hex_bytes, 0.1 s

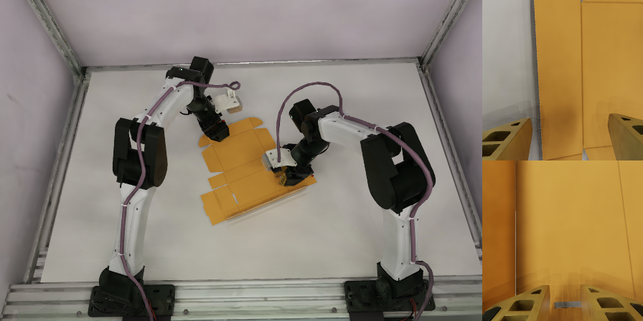R 83 913 450, -51 83 -23, -36 4 93, 20. L -88 905 611, 35 93 3, 40 -12 -91, 53. Camera 943, -2 87 48, 100 3 0

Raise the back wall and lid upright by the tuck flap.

800800800800800800CB08008008008008008006A8
